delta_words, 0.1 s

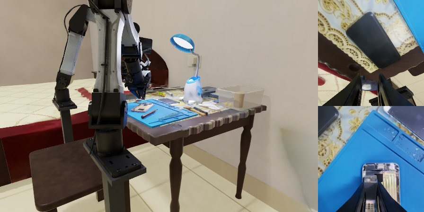R -80 197 867, 15 88 44, 96 -2 -28, 18. L -162 134 1009, -16 99 1, -9 0 -100, 24. Camera 241, 0 27 96, 100 0 0

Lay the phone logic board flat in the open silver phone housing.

R down 22 near 4 tipnear 3 close 13 L right 0 close 11
